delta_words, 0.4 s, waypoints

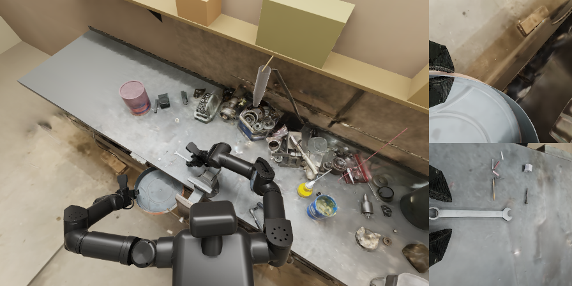R -173 1276 593, -52 78 35, 56 0 83, 38. L -530 1383 418, -10 90 43, 98 0 22, 4. Camera 1302, -1 87 49, 100 1 0

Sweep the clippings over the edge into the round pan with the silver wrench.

R left 2 down 3 tipaway 0 close 10 L right 0 tipaway 0 close 4
